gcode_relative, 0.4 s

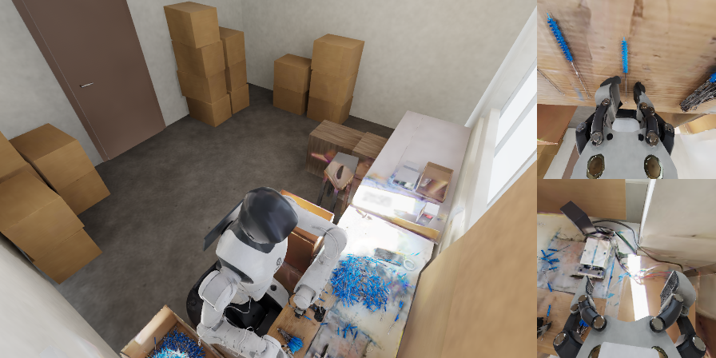R 463 -249 195, 82 12 -57, 14 -99 0, 120. L 260 33 12, -1 -1 -100, 12 -99 1, 20. Camera 426 -495 1540, -41 59 -69, 82 58 0

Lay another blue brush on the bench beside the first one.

T2 G91 G1 X-0.8 Y-0.1 Z0.2 A0.4 B-0.1 C-0.5 S14.5
